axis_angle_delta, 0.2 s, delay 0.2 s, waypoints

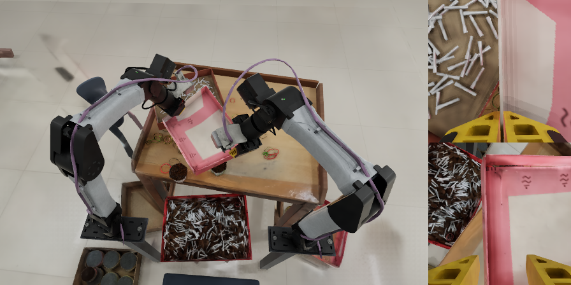R 201 -56 251, -2 53 -85, 83 48 28, 35. L 386 126 177, 36 -29 -89, -64 -77 0, 2. Camera -177 -38 881, 52 4 -85, 7 -100 0

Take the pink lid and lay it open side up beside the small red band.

right position: -0.1 1.0 -5.0; rotation: -0.81 0.58 -0.02 16.3; gripper: 3.4
left position: -0.1 0.0 -0.4; rotation: 0.25 0.95 0.18 0.6; gripper: 0.0
